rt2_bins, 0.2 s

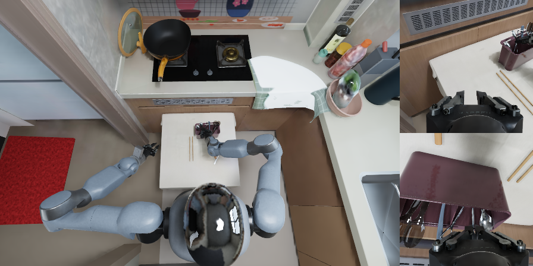R 591 -11 116, 74 24 -62, -31 95 0, 5. L 437 300 215, 62 -35 -71, -49 -87 0, 23. Camera 64 31 1416, 35 -2 -94, -3 -100 1

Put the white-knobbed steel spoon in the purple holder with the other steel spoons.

0 128 127 123 128 128 128 255 128 128 128 128 128 128 197
